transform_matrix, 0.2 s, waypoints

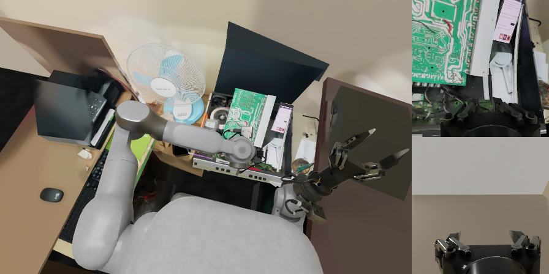R 333 -345 620, 43 -33 84, -18 -94 -28, 88. L 422 -171 121, 32 -36 -88, -1 -93 38, 22. Camera 100 -7 1028, 36 8 -93, 23 -97 0
right matrix: -0.884 -0.177 0.433 0.333 0.026 -0.943 -0.332 -0.345 0.467 -0.282 0.838 0.620; gripper: 0.088
left matrix: 0.947 -0.008 0.320 0.422 0.114 -0.926 -0.359 -0.171 0.299 0.377 -0.877 0.121; gripper: 0.022

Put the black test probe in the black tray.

right matrix: -0.883 -0.177 0.434 0.333 0.026 -0.943 -0.332 -0.345 0.468 -0.282 0.837 0.620
left matrix: 0.956 0.004 0.295 0.420 0.123 -0.914 -0.387 -0.213 0.268 0.407 -0.874 0.076
